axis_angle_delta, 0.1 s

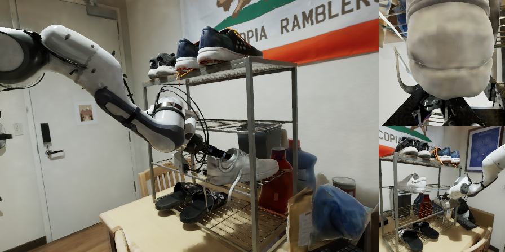R 710 -161 313, 81 -37 -45, 41 91 0, 43. Camera 84 -655 524, 68 73 -12, 73 -68 -7

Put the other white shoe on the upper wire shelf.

position: 0.2 0.0 -0.1; rotation: -0.39 -0.72 -0.58 0.8; gripper: 4.0
